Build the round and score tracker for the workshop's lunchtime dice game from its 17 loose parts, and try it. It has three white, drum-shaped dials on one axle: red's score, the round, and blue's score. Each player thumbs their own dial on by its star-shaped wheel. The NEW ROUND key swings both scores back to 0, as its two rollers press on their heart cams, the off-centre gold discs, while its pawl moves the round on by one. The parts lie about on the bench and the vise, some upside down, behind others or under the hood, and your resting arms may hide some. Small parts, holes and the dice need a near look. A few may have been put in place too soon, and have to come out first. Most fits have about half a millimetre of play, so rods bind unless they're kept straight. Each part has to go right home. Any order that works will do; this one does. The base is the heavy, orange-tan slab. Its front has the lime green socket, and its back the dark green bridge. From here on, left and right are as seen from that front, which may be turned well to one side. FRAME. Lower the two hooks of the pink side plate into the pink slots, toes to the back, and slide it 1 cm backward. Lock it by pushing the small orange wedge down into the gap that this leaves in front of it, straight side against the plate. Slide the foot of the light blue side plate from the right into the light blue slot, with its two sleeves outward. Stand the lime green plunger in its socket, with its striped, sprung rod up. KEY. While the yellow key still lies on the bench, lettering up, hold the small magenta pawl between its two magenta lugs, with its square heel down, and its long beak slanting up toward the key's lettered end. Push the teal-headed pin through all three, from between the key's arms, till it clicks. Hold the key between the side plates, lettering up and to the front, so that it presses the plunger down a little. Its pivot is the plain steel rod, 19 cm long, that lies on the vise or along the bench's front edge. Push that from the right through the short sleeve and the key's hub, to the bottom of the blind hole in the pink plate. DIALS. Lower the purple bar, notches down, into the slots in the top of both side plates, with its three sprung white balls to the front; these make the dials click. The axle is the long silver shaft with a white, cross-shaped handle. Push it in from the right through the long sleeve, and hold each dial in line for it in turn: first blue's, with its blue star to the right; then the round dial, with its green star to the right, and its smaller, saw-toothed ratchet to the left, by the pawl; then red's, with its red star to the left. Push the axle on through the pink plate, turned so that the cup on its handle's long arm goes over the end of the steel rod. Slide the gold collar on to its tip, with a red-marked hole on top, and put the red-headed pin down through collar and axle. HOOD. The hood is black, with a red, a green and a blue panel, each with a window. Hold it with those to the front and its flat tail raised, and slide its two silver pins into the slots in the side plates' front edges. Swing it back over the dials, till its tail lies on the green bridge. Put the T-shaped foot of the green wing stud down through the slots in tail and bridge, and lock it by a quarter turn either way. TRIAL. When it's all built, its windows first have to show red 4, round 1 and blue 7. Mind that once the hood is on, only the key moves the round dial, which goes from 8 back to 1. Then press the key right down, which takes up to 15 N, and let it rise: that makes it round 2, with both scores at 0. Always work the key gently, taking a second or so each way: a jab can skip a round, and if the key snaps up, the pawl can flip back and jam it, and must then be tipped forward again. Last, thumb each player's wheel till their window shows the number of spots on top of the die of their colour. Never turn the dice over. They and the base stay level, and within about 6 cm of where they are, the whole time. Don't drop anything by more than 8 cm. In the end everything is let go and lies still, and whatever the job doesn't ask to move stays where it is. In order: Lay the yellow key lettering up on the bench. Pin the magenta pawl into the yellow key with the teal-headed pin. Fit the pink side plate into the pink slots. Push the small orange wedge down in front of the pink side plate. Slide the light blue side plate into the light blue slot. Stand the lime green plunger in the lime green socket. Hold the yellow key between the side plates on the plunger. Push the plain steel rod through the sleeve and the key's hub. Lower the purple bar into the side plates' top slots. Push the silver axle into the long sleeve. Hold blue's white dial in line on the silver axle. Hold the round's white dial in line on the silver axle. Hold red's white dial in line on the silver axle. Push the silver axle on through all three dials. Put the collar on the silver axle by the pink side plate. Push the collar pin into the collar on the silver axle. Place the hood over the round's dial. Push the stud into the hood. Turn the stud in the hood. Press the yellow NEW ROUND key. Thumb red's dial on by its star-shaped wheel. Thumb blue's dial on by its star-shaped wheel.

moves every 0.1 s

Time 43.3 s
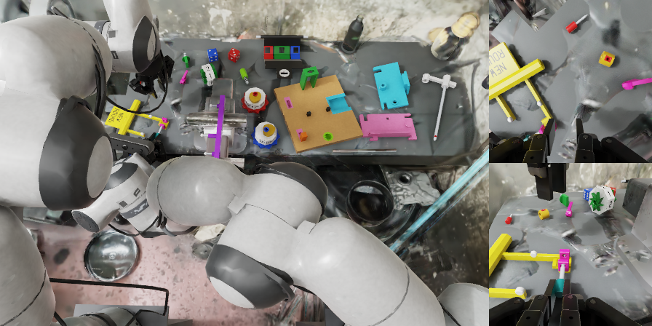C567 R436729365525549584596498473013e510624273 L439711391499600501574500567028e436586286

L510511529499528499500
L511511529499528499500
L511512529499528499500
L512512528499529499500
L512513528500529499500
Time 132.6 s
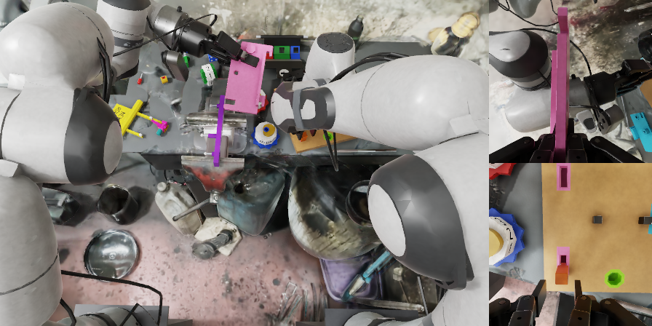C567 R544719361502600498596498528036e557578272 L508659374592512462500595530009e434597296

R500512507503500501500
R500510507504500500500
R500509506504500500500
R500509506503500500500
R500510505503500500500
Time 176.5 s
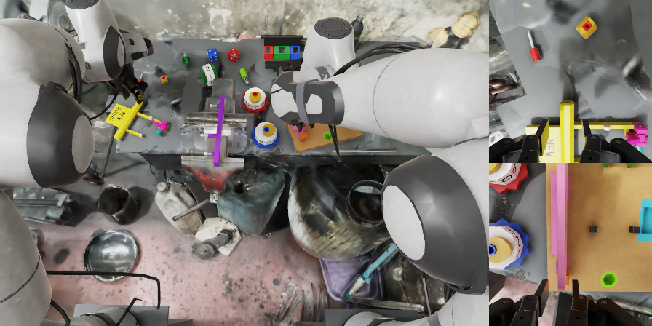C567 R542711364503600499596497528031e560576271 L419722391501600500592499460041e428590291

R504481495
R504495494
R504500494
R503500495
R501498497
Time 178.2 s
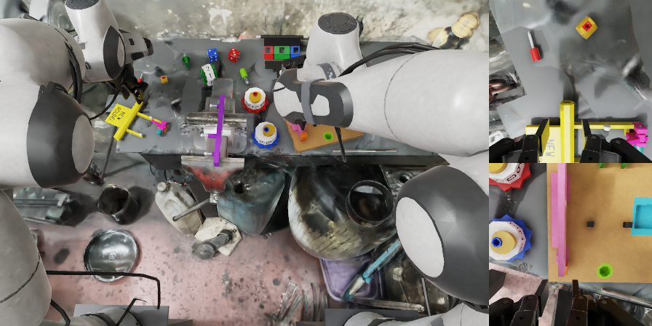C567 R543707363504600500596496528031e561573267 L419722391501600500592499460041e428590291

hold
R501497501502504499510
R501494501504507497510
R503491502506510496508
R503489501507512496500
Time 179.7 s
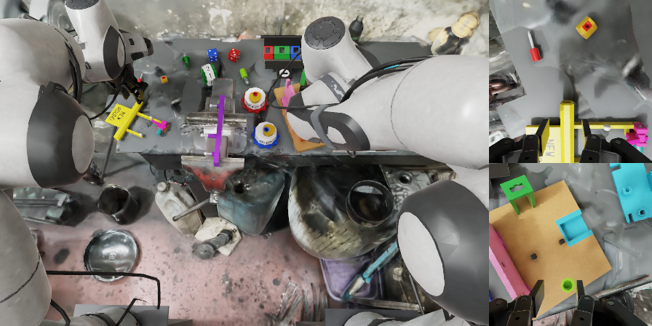C567 R558699373528594520594478473041e560572263 L419722391501600500592499460041e428590291

R534498533511522492500
R535501537512522491500
R536504540512522490500
R537506542512522490500
R526506533508515492500
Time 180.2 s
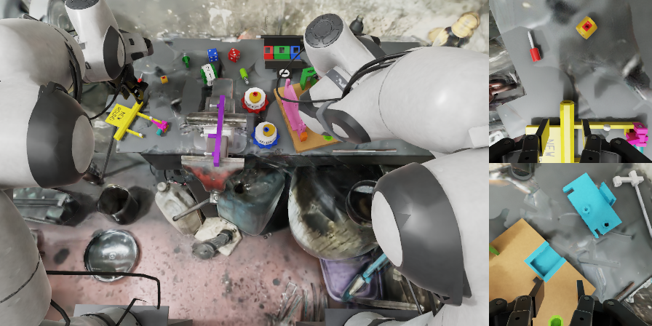C567 R571698383542588524580476445041e556575268 L419722391501600500592499460041e428590291

R527507533508516492500
R530507534509517491500
R524505528507514492500
R527508530507515491500
R530510531508518490500
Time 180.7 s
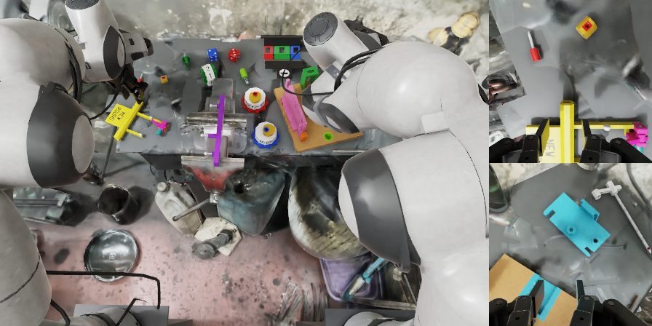C567 R581701391552582524567479429041e551582276 L419722391501600500592499460041e428590291

R534512533509521489500
R536515534510522488500
R534518534510523488500
R531521532510523488500
R528525530510523489500
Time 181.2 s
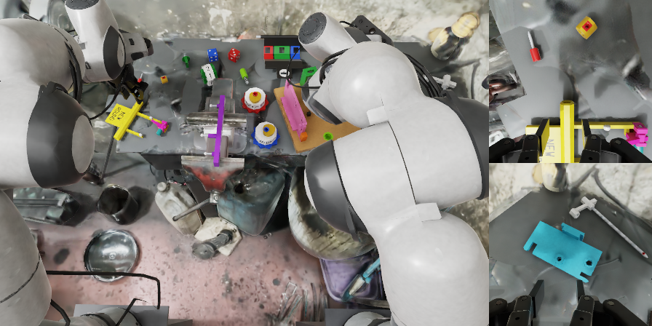C567 R593705401566572520543485411041e544594285 L419722391501600500592499460041e428590291

R525527527509523490500
R517523521506517492500
R514523518506516493500
R511523514505516494500
R510522512505516494500
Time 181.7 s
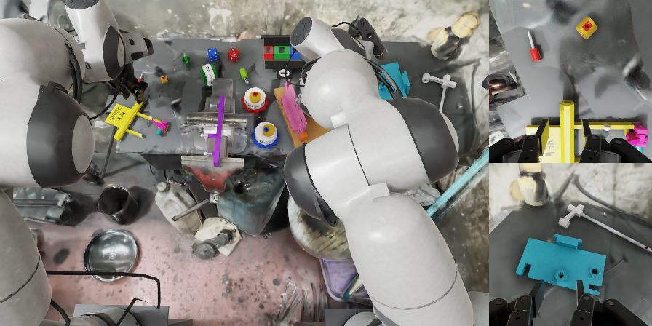C567 R599711406576564513523492403041e540609293 L419721391501600500592499460041e428590291

R507519510503512496500
R505519508502510497500
R504518505502510497500
R503517503502510497500
R502517502501510498500
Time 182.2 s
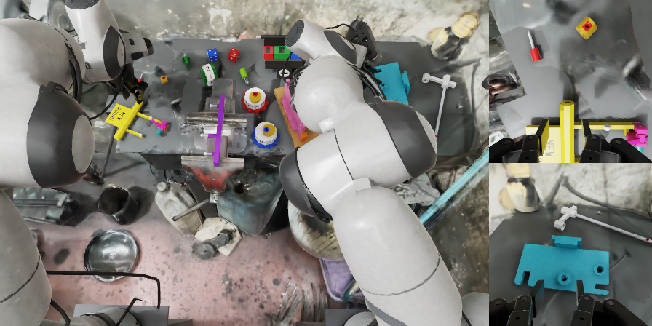C567 R601715408579560509513498401041e540617296 L419721391501600500592499460041e428590291

R502518501501509498500
R502518501501509498500
R502517501500508499500
R502514500499506499500
R501512500498505500500
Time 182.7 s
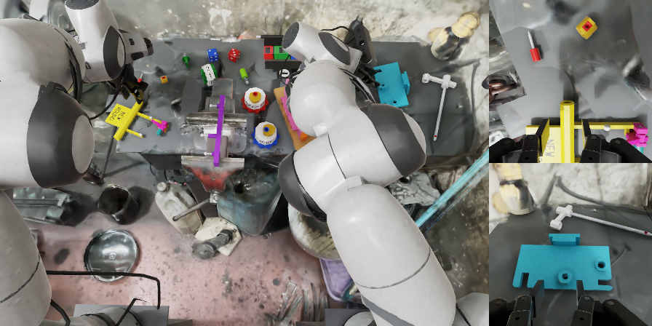C567 R601718409582558506506501400041e539622298 L419721391501600500592499460041e428590291

R501510499498504501500
R500509498497504501500
R500509497497503501500
R500509497497503501500
R500509498497502501500
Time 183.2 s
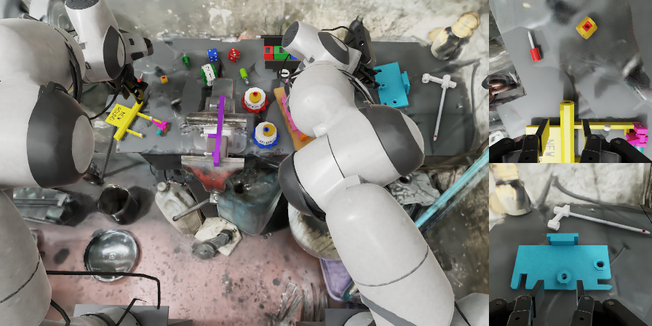C567 R602719409582557504504501400041e540624299 L419721391501600500592499460041e428590291

R499507499
R499504500
R499502500
R499499500
hold
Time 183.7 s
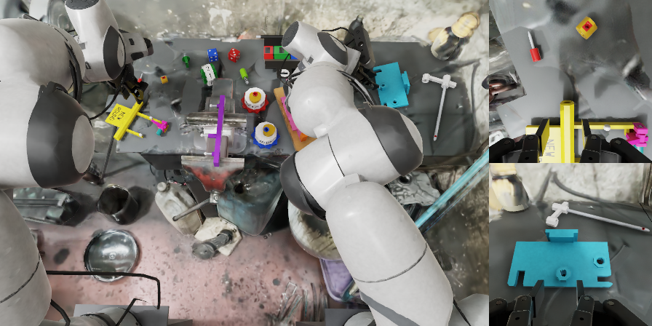C567 R602721409582558502503499400041e541626300 L419721391501600500592499460041e428590291

hold
R499499498
R499499498
R503502498
R508505498
R512507499
R514509499
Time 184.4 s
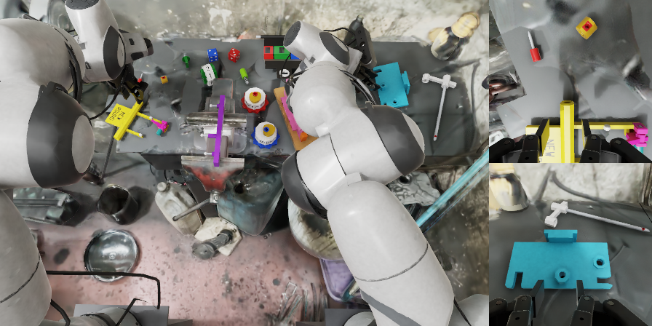C567 R603721409581558501502499400041e541626300 L419721391501600500592499460041e428590291

R515511501
R514512502
R510510503
R508510505
R508509506502497500500
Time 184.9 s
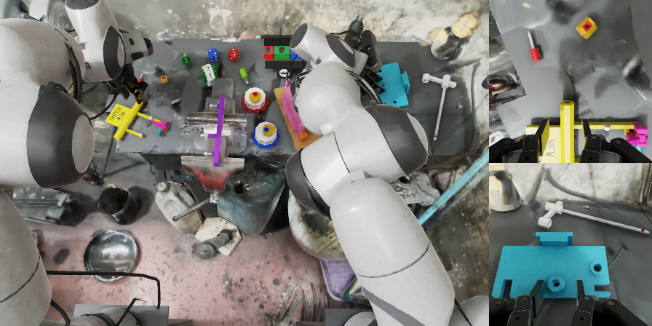C567 R608724407581558499501498400041e543627301 L419721391501600500592499460041e428590291

R507509507502497500500
R508509507502497500500
R509509507502497500500
R508509507502497500500
R506507507502497500500
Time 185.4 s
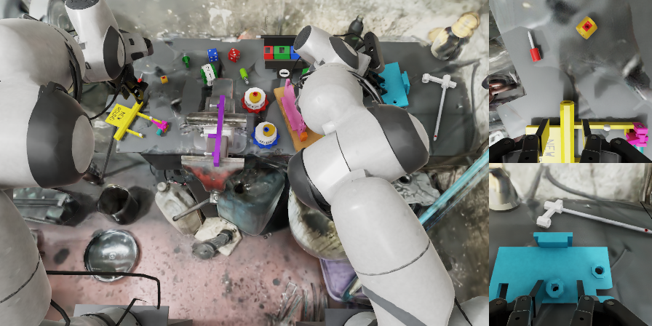C567 R610726407581559499501498400041e544628302 L419722391501600500592499460041e428590291

R504506507502497500500
R502505507502497499500
R501504507502497499500
R501504507502497499500
R502503505
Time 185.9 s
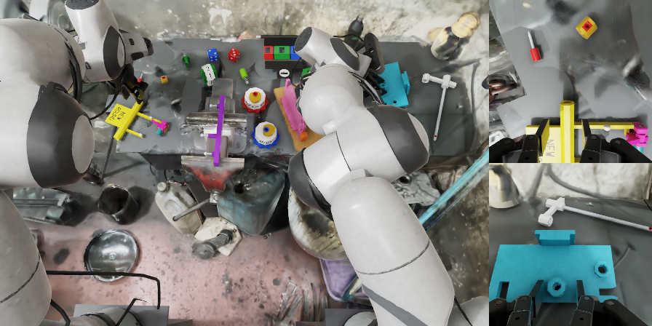C567 R610727408581559501502498400041e544629302 L419722391501600500592499460041e428590291

R503501504
R503499502
R503497501
R502497501
R501498500
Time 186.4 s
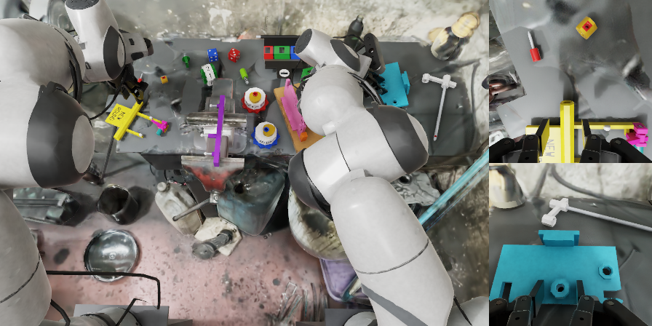C567 R611727409581558502504499400041e545629302 L419722391501600500592499460041e428590291

hold
hold
hold
R499500499500500500460
R499500499500500500460
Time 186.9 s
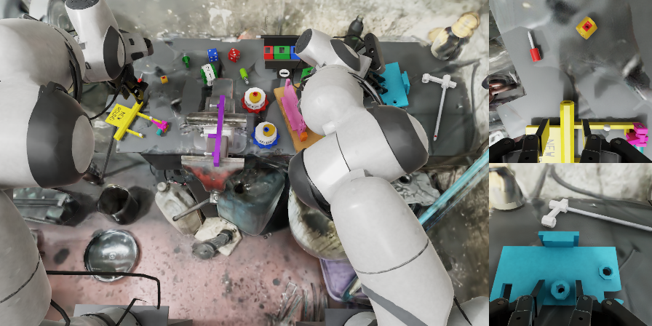C567 R611727409581558502503500400033e545629302 L419721391501600500592499460041e428590291

R499500499500500500462
R499500499500500500473
R499500499500500500479
R499500499500500500479
R499500499500500500479
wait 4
R501496499
R501492499
R501481499
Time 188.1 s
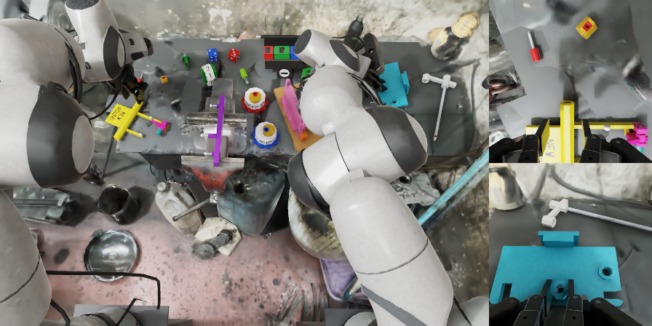C567 R611727409582558503503500400021e544629302 L419721391501600500592499460041e428590291

R501471499
R500462499
R499457497
R499466495
R499477493497501502490
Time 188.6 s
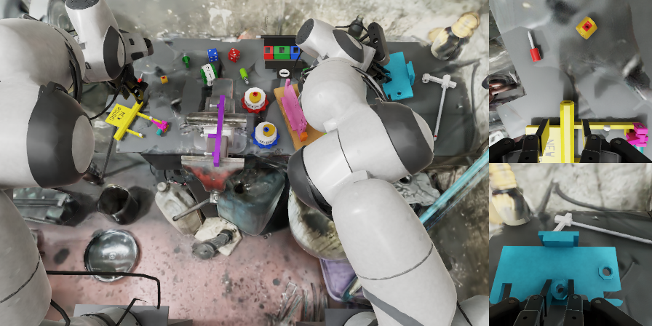C567 R611717411582557505503503400021e544624301 L419721391501600500592499460041e428590291

R499487492496500501490
R500492492495500501490
R500493492495500500490
R499492494495500501490
R499492494496500501490
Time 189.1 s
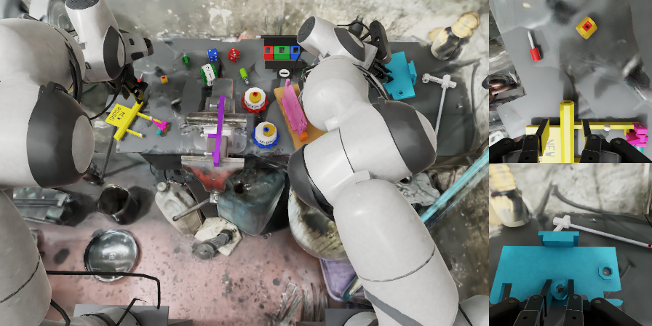C567 R611716410582557503504501400021e544622300 L419722391501600500592499460041e428590291

R498493496
R498496497
R499500498
R500502499
R502503500
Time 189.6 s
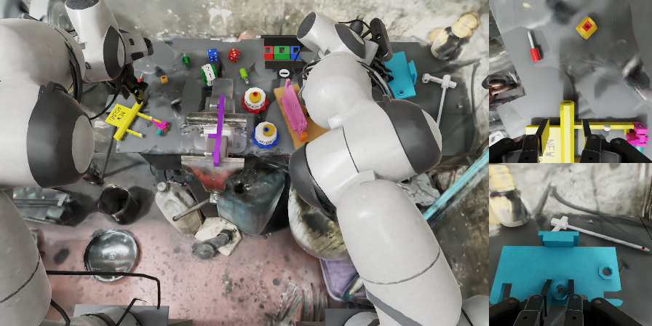C567 R610714409581558502503499400021e544620299 L419722391501600500592499460041e428590291

R502503501
R502502502
R501501503
R501500503
R500500503
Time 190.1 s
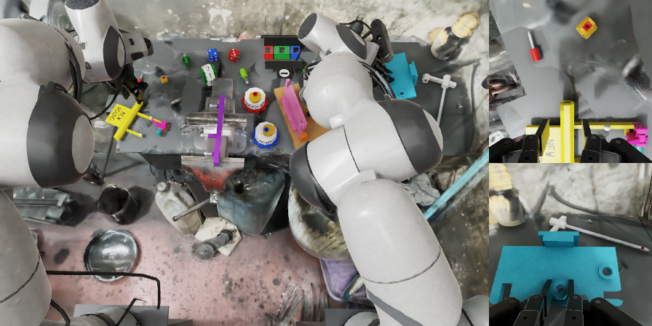C567 R611714408581559502503498400021e544620299 L419722391501600500592499460041e428590291

R500500503
R499500503
R499500503
R500500503
R500500503
R500501502
R500501502
R500501501
R501502501
R499493485499499507490
R496484469497498515490
R492477456495497522490
R487473445493497528490
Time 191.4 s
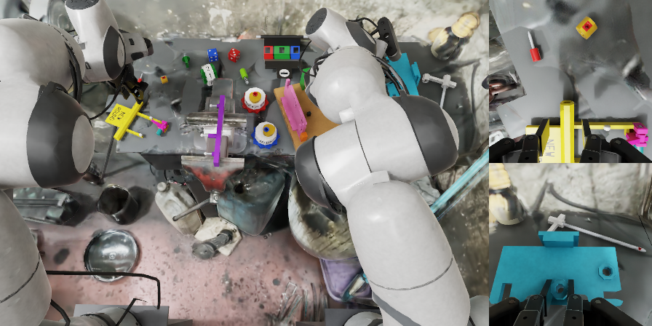C567 R611711405576565502505498400021e546612297 L419722391501600500592499460041e428590291

R485479451494497524490
R479483450494497526490
R474487450493496527490
R469490450493496529490
R468489451493496530490
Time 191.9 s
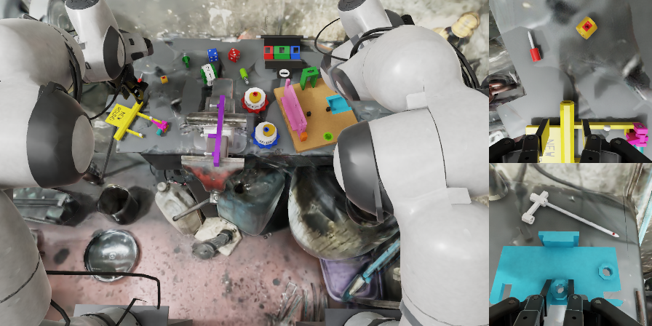C567 R606703392555584499509492401021e556592287 L419722391501600500592499460041e428590291

R467488454494496531490
R465489456494495531490
R464490459493495531490
R462492461493496530490
R461494464492496529490
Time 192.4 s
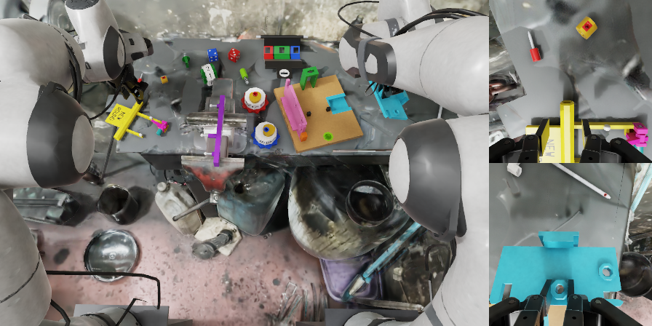C567 R595699383522597495518491402021e566580279 L419722391501600500592499460041e428590291

R461496467492496529490
R460498470492496529490
R461500473492497529490
R462501477492497528490
R463502482492497528490
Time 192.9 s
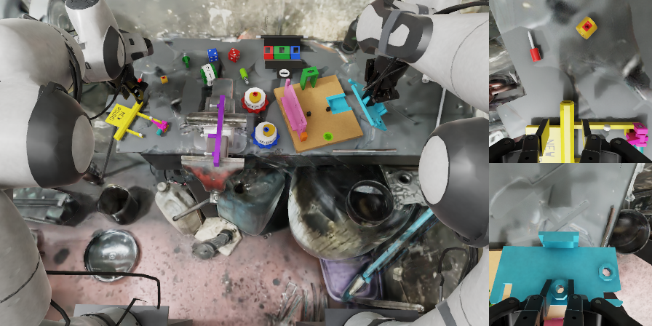C567 R583698376490599488526491404021e572578277 L419722391501600500592499460041e428590291

R464502487493497528490
R467504492493497526490
R476506496495498520490
R479509498495498518490
R480510499495498517490
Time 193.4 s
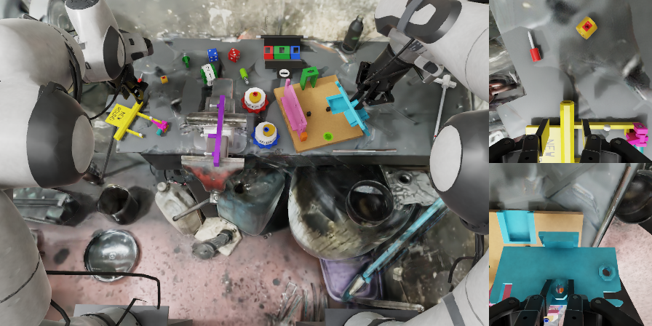C567 R574698373466592482532493405021e576580279 L419722391501600500592499460041e428590291

R480509499494499516490
R483508500495499514490
R485508501495499514490
R485508501496499514490
R485508502496500515490
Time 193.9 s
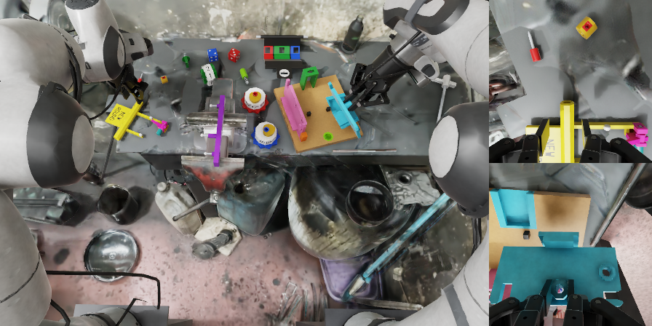C567 R570700373454586477535494407021e579584284 L419722391501600500592499460041e428590291

R485509502496500514490
R488507501496500511490
R490506501497500508490
R491504500497501506490
R492503499498501505490
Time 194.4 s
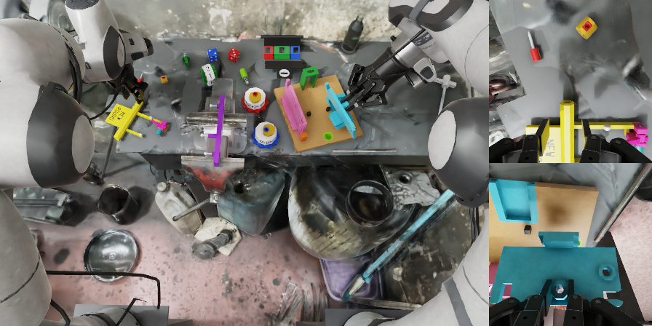C567 R569701374448582475537495407021e581588287 L419722391501600500592499460041e428590291

R492502499498501504490
R493502498498501504490
R495503498498501503490
R497503499
R500502500
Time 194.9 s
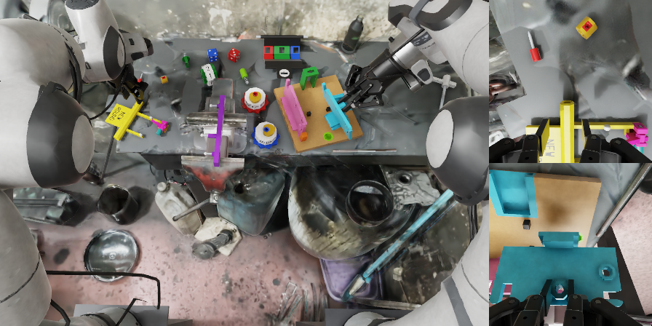C567 R566702373445579474536495407021e581588288 L419722391501600500592499460041e428590291

hold
hold
hold
hold
hold
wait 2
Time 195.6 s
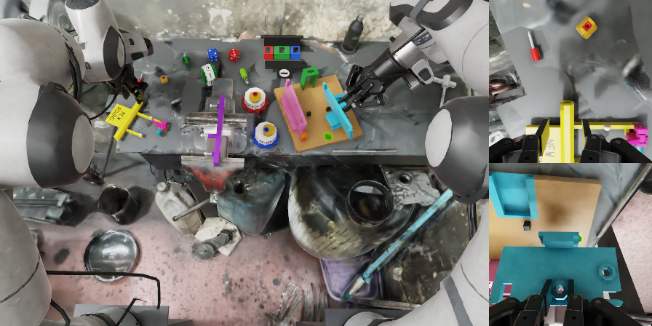C567 R567702374444579474536495407021e581589288 L419722391501600500592499460041e428590291

hold
hold
R498503500499500505490
R497505502498499509490
R496507503497498513490
